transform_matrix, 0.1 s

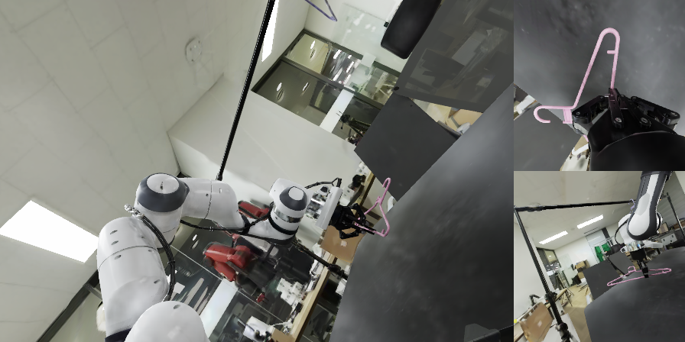R 644 142 101, 11 -5 -99, -74 67 -12, 6. Camera -57 -547 340, 69 70 19, 47 -24 -85
matrix: -0.668 -0.736 0.109 0.644 -0.744 0.667 -0.052 0.142 -0.034 -0.115 -0.993 0.101; gripper: 0.006

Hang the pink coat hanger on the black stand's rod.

matrix: -0.740 -0.638 0.211 0.635 -0.672 0.704 -0.229 0.111 -0.003 -0.312 -0.950 0.174; gripper: 0.000
